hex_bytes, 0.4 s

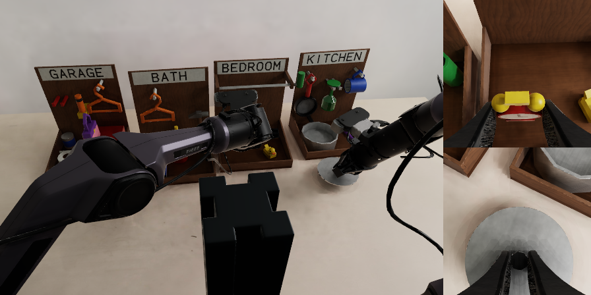R 277 530 548, -29 86 41, 81 -1 59, 14. L 36 497 606, -7 71 70, 99 -1 11, 39. Camera 579, 0 65 76, 100 0 0

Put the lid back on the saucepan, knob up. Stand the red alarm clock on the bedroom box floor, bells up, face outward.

800800800800800800FFF7F47EE805800800800BBE
